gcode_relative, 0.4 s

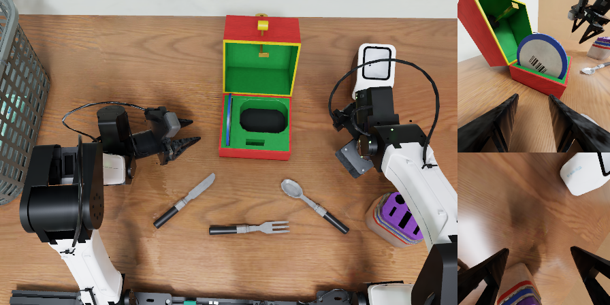R 332 -275 103, 32 -26 -91, 51 -76 39, 90. L 389 121 66, 39 -88 -26, -91 -41 2, 45. Camera 27 26 893, 35 1 -94, 0 -100 -1

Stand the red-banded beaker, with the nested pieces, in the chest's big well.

T1 G91 G1 X-89.5 Y-44.8 Z22.3 A16.0 B9.1 C9.6 S90.7
T2 G91 G1 X-0.6 Y0.0 Z-0.8 A-0.2 B0.1 C0.0 S45.5
